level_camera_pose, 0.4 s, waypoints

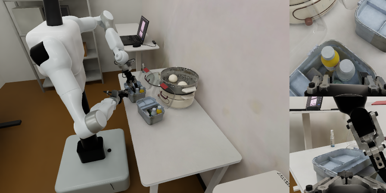R -137 725 1079, 32 20 93, 94 0 -33, 0. L -72 722 1061, 38 91 -16, -41 0 -91, 47. Camera 822, 0 59 80, 100 0 0
R466681520532520593594500467000 L482680515538591484459500409047

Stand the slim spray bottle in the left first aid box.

R466682520532521592594500467000 L480665520539591483460500408046
